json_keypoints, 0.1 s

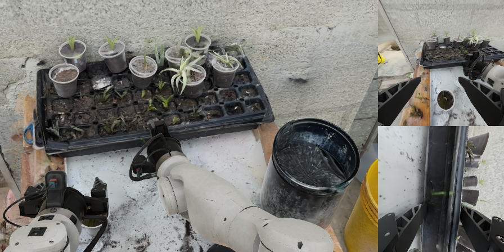R 689 -71 61, 92 15 -37, 37 7 93, 58. L 484 111 200, 84 -12 -53, -14 -99 0, 82. Camera -6 -8 951, 61 -13 -78, -18 -98 2
{"right": {"points": [579.2, -89.1, 106.2, 674.7, -73.7, 25.2, 703.3, -68.6, 97.4]}, "left": {"points": [382.9, 124.9, 262.9, 476.8, 60.3, 199.6, 490.8, 161.1, 199.5]}}

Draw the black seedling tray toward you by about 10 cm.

{"right": {"points": [563.1, -89.0, 104.0, 665.8, -71.8, 41.5, 679.5, -69.4, 75.6]}, "left": {"points": [382.9, 124.9, 262.9, 476.7, 60.0, 199.7, 490.9, 161.4, 199.5]}}
